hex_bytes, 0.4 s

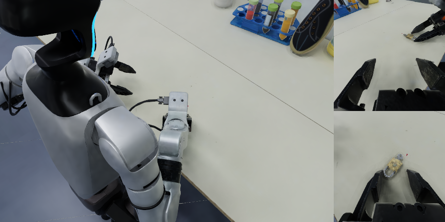R 31 659 488, 5 62 79, 100 0 -7, 46. L -111 612 586, 90 44 -4, -5 2 -100, 82. Camera 669, 0 79 61, 100 0 0

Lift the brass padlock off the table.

7F087E7ED8158027FE830800800800800800800000
